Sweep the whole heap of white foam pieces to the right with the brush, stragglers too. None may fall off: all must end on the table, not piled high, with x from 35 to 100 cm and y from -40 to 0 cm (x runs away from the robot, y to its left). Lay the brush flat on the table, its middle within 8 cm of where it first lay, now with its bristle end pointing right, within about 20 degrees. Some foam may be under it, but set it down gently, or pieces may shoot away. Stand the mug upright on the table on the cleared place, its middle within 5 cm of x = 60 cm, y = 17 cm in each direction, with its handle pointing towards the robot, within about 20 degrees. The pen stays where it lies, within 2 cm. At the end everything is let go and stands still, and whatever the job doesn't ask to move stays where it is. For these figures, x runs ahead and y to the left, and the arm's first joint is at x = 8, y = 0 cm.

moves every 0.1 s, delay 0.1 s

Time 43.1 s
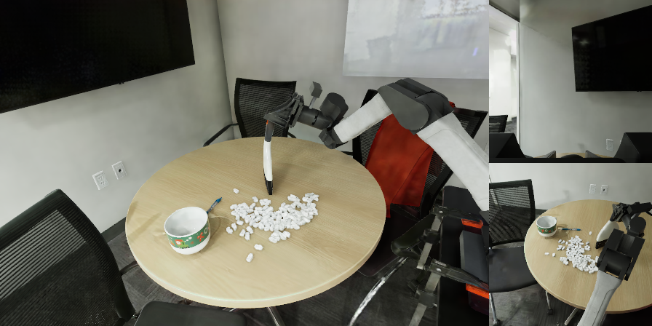C529 R513570453409461518519501598034

R510518500497499498500
R509518500497499498500
R507518500497499498500
R506518500497498497500
R506518500497498497500
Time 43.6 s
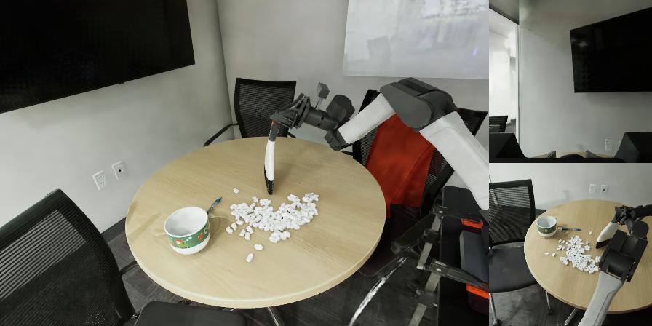C529 R518571453410460518519502598034

R506518500497498498500
R504518499497499498500
R501516499497499497500
R498516498497499497500
R497516498497498497500
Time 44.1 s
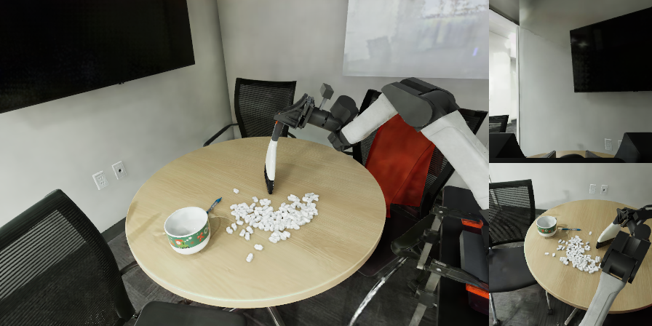C529 R521572453410460518519502598034

R496515498497498497500
R496515498497498497500
R496515499497499498500
R496515499497499498500
R496515499497499497500
R496515498497498497522
R497514498498499498523
R497506498501499500513
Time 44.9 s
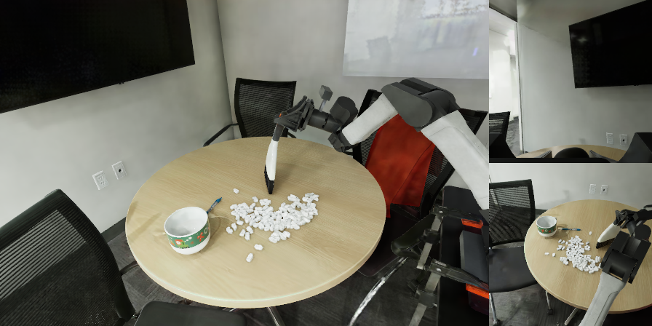C529 R521576453409464519518505598051

R498495500
R498490499503500502500
R498491500503500502500
R498491500503500502500
R498492501502500501500
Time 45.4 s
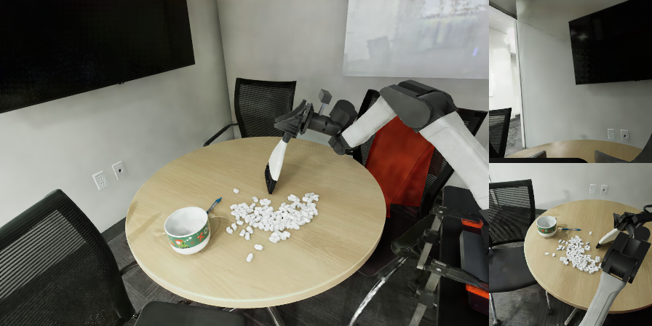C529 R521578453408465518517506598057

R498493503500500500500
R499494505499499499500
R499497505497498497500
R500497505497497496500
R501498505496497496500
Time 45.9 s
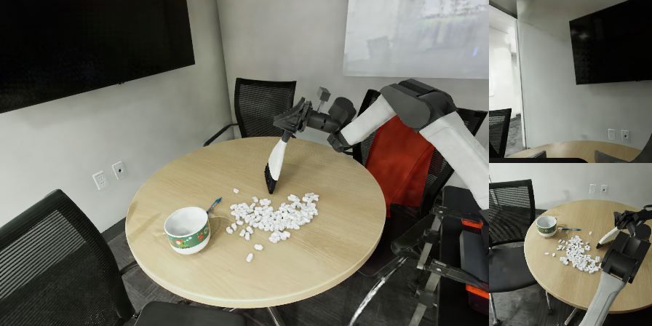C529 R520577454408466518516506598057

R503496505497497497500
R504496505498498498500
R503496504
R503497502
R502498502
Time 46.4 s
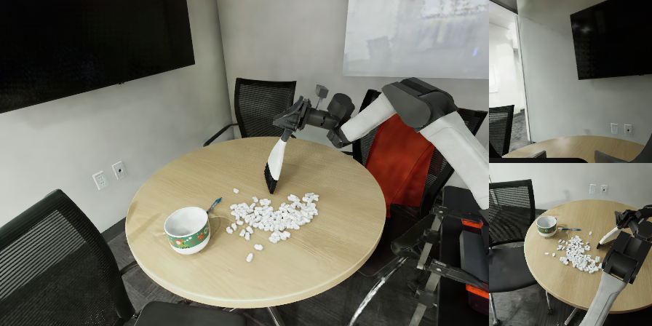C529 R520577455406469516514508599057

R502498502
R502498502
R502498502
R502498501
R501498501
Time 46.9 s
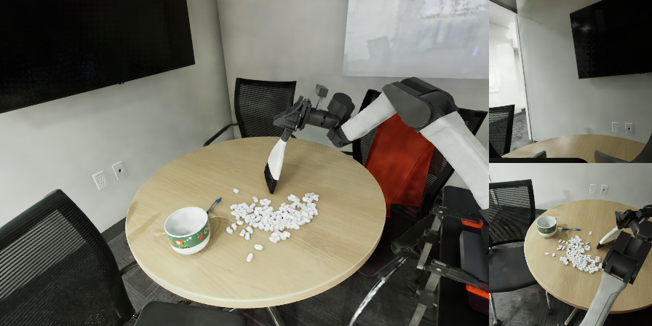C529 R520577455406470516514509599057

R501498500
R500498500
R500498500
R500498500
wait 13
R500499500500500500490
R500499500500500500490
R500499500500500500481
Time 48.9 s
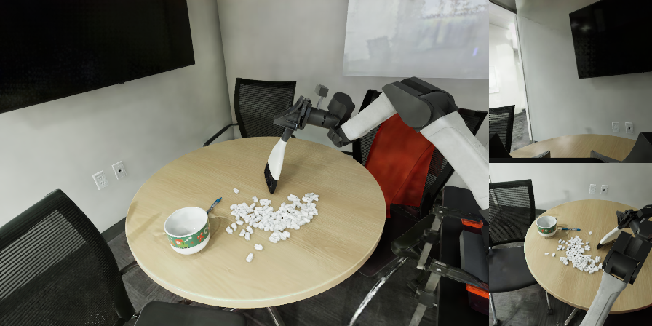C529 R520577456406470516514509599046

R500499500500500500481
R500499500500500500481
R500499499500500500481
R500499499500500500490
R500499500500500500490
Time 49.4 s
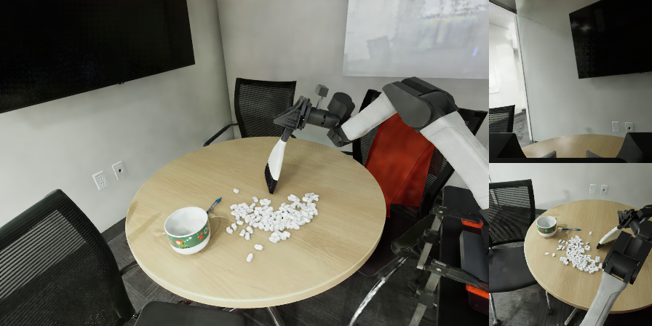C529 R520577456406470516514510599033

R500490499500500500490
R499482498
R497467495
R494452491
R483449482504500500490
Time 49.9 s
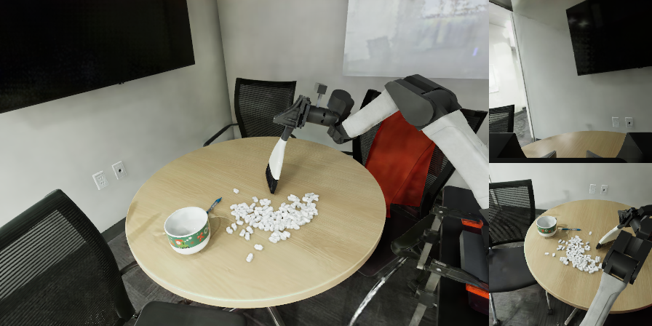C529 R520576456405474518514514598033

R475447476507501500490
R468450472509501500490
R463459470509501500490
R464467473508503499490
R465472476508504499490
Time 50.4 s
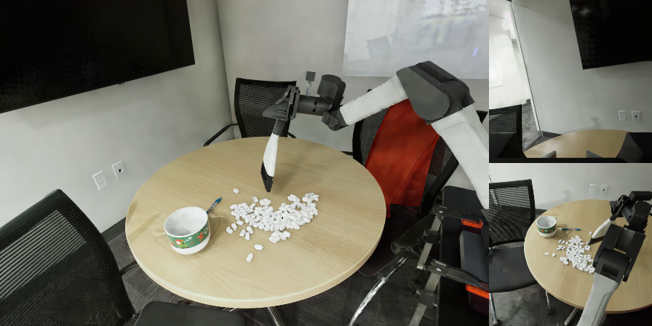C529 R510567447403481516513515598033

R466471477508505499490
R465469476509504500490
R465467475509504500490
R465467475509504500490
R465468475508504499490
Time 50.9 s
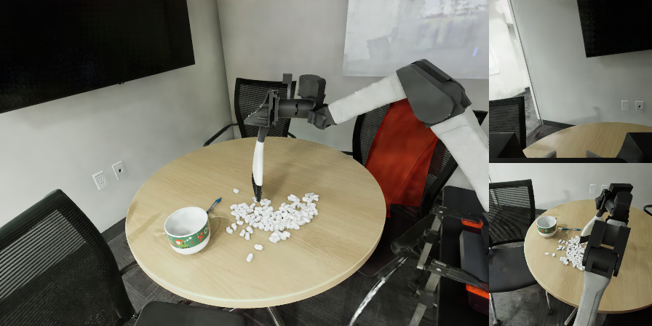C529 R495569437402491516514514598033

R465470476508505499490
R464473477508505500490
R476478486507504501490
R475487487505504500490
R470498485503504497490
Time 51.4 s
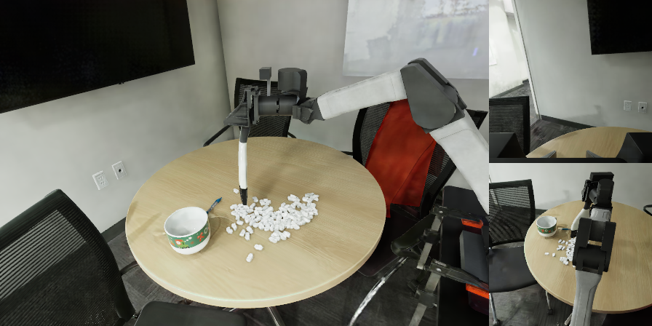C529 R481563426401496516515508598033

R476501492503504498490
R472508487503503497490
R468517484501503495490
R464520482501503494490
R462520479502503495490
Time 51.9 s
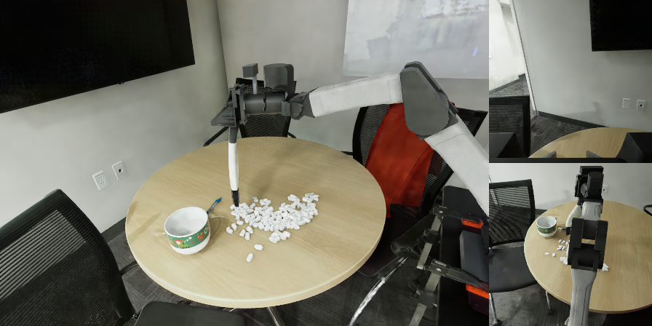C529 R473562420402501518518506598033

R464521479502502496490
R470522482502503497490
R475523487502503498490
R482521493501503498490
R486521495
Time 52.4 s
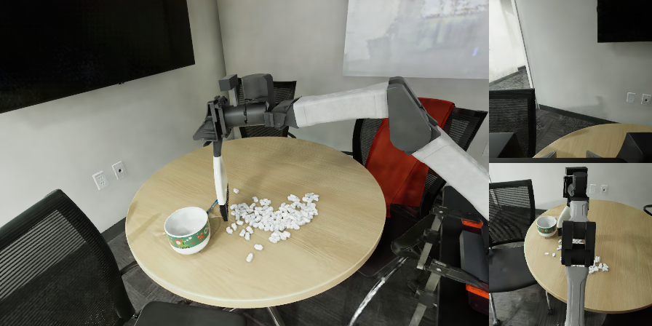C529 R461568411402506518518504598033

R489520495
R489519494
R489520493
R489524492
R491528494
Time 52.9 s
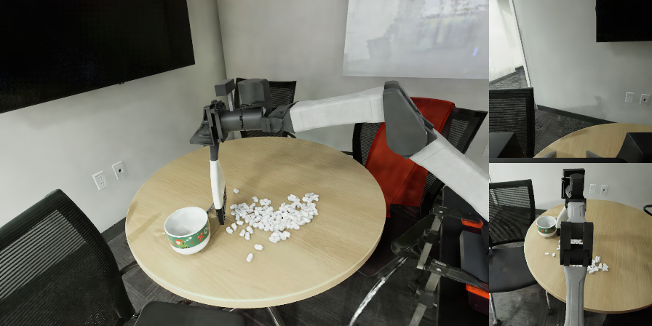C529 R459569411402505520520504598033

R492531495
R493533495
R493534495500501497490
R494534495499500496490
R494532495499500496490
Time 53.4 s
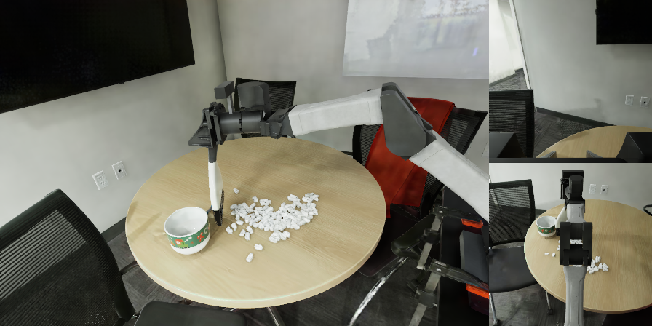C529 R459570411402503520520503598033

R494529495499500496490
R494529495499500497490
R494528495499500497490
R496526495499500496490
R497518496
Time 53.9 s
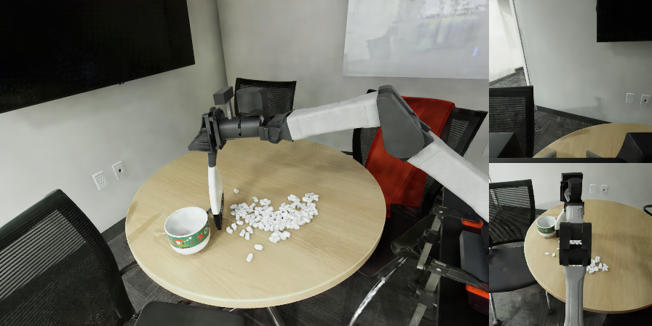C529 R458575410402505520520504598033

R499505499
R501497501
R501497502
R501497502
R501497501
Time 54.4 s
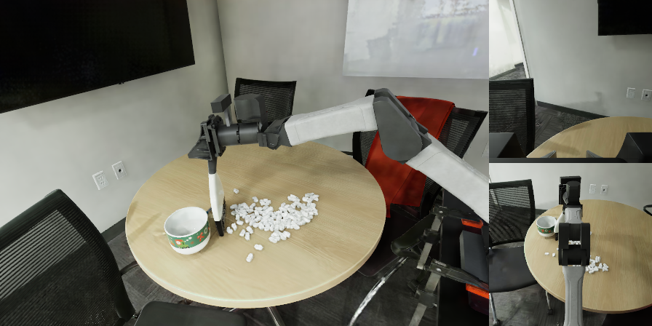C529 R457578409402507520520503598033

R501497501
R501497501
R501497501
R501497501
R501498501
R501498500
R500498500
R500498499
R500498500
R500498500
R500498500
R500498500
R500498499
R504500496502496501490
R508503493503491501490
R518506494502486499490
R526508498501482497490
R536510505501480496490
R542509509502478497490
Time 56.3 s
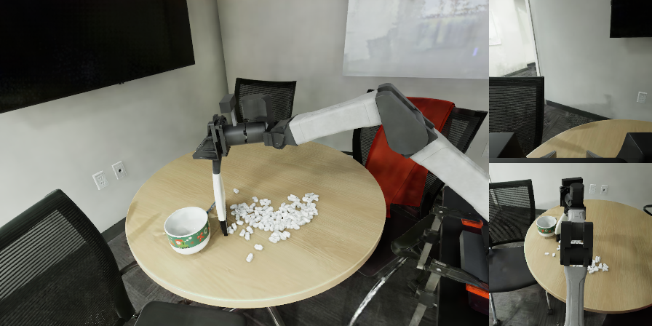C529 R461578407400505508508502600033

R534509507502483497490
R535509508502484498490
R537508508501484498490
R535508507501485498490
R538507512502487498490
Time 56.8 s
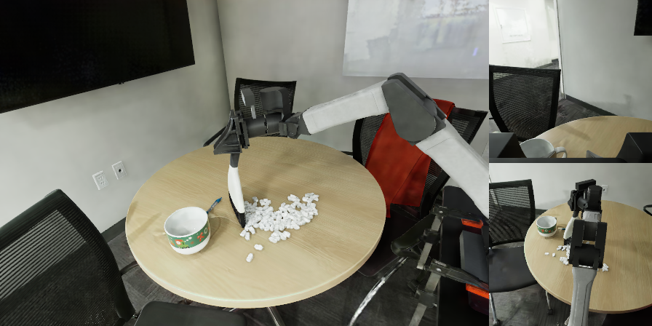C529 R475579412401506488488502599033

R541507514502488498490
R537507513501490499490
R538507516501492499490
R540507518501494499490
R536506516501495499490
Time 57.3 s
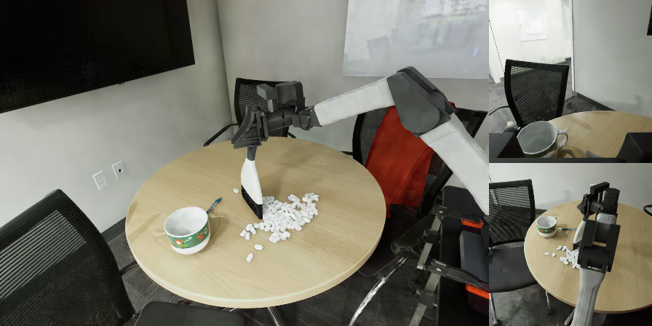C529 R488579419403506478478501598033

R538506520501496499490
R539506521501496499490
R533505517501497499490
R529500514
R526495512
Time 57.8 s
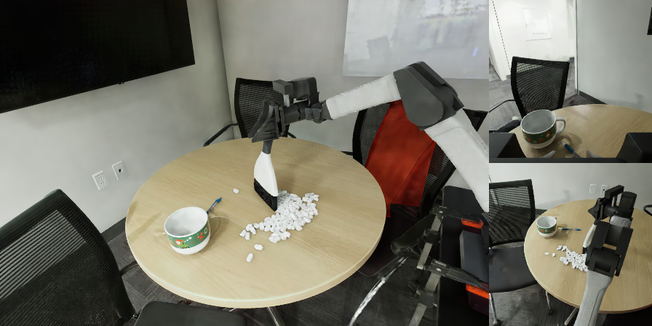C529 R501579427403507475475501597033

R517479505
R509463501
R502452498
R498444497503499503490
R498449497505499505490
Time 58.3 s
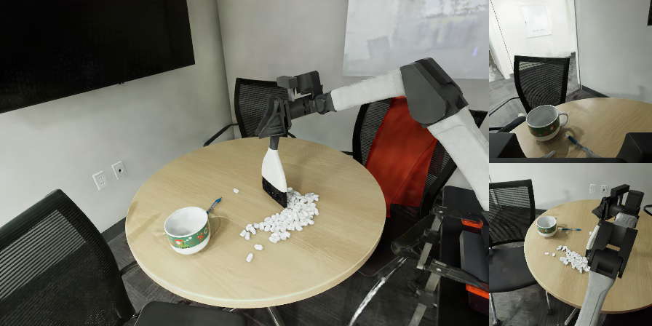C529 R505577428404510474475507596033

R499458498506499506490
R501470498505499504490
R501473498504499504490
R500473498504499504490
R500473498504499504490
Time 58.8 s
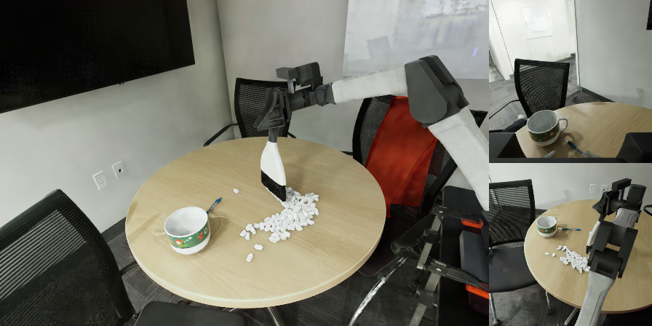C529 R505571429404510474474506597033

R500475498504499504490
R501481497503499503490
R502488497
R501494498
hold
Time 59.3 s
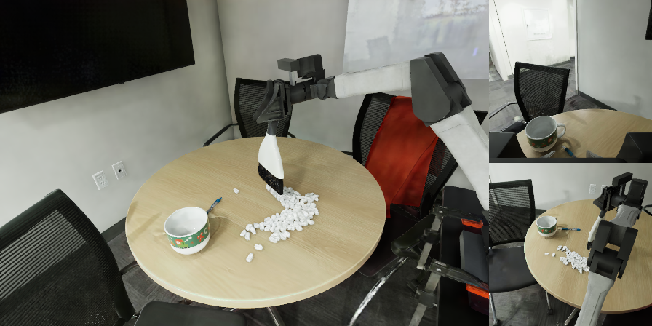C529 R505565429404508474474501597033

hold
hold
hold
R495500491
R491499481
R486499468499499498490
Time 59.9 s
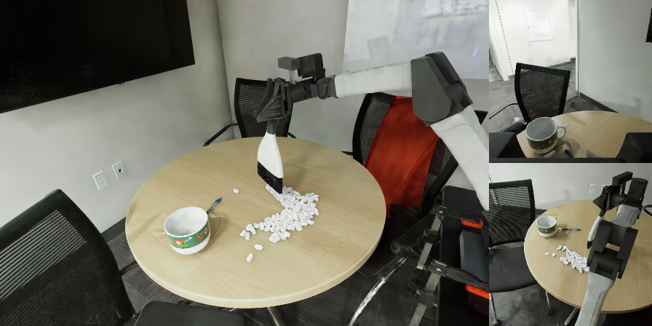C529 R504563428404506473473499596033

R482503458498498497490
R480508456498498496490
R480515459497498495490
R481518463498498494490
R481519465498498493490
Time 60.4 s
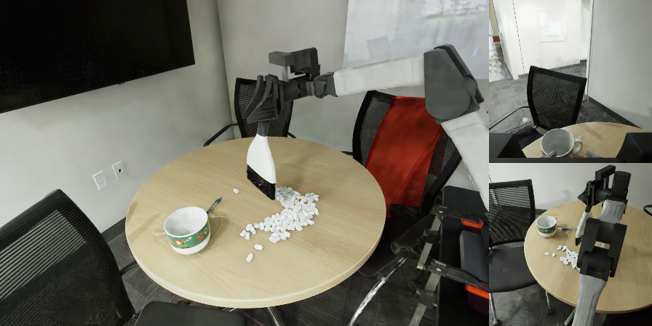C529 R497559411406506466466497594033

R486518473499499494490
R485515473500499495490
R485514470501498495490
R483513465501497495490
R485511470502498496490
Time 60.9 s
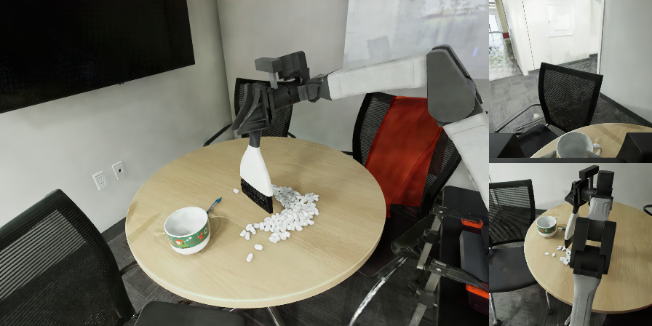C529 R490562395409512460459502591033

R484509470502498497490
R484509470502498497490
R482508467503498497490
R485507473502498498490
R483508472503498498490
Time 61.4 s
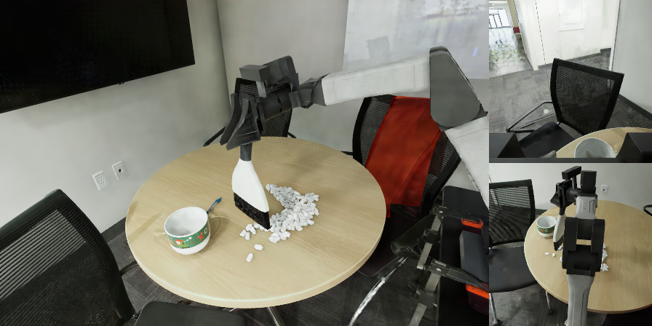C529 R484563382413514454454502589033

R482512472502498497490
R479514468502498497490
R482518473502498496490
R481526473501498495490
R479532473501499494490
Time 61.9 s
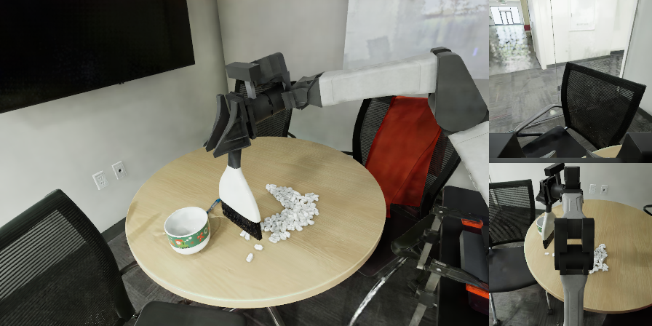C529 R479559366416514447447499585033

R476536470501499493490
R479538478501499493490
R480545481500500492490
R481548486500501493490
R482549487500502493490
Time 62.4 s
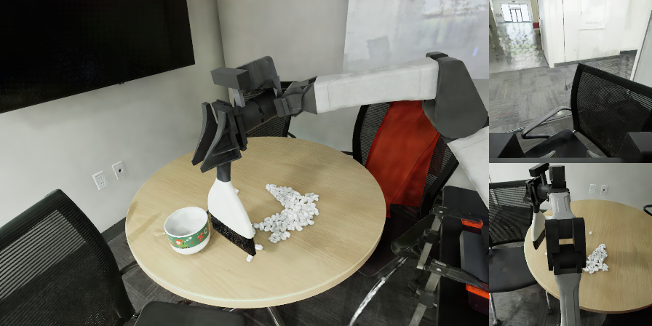C529 R474560355419516444443498582033

R485545491500502493490
R488550494500502492490
R490554498499502492490
R491557499499502491490
R493561499498502489490
